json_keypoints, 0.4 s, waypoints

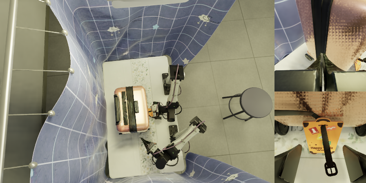R 163 13 65, 87 1 -48, 2 -100 1, 86. L 267 217 303, 67 -74 -4, -74 -67 1, 0. Camera 283 200 1528, -1 -25 -97, -100 9 -1
{"right": {"points": [58.2, 12.0, 123.1, 162.3, 66.4, 64.5, 164.1, -39.7, 65.3]}, "left": {"points": [186.7, 306.0, 307.3, 259.7, 210.3, 302.6, 274.6, 223.8, 302.4]}}

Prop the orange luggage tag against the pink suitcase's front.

{"right": {"points": [14.2, 10.5, 162.8, 119.0, 65.6, 105.8, 120.6, -41.4, 105.6]}, "left": {"points": [186.8, 306.0, 307.2, 259.7, 210.3, 302.5, 274.6, 223.7, 302.3]}}
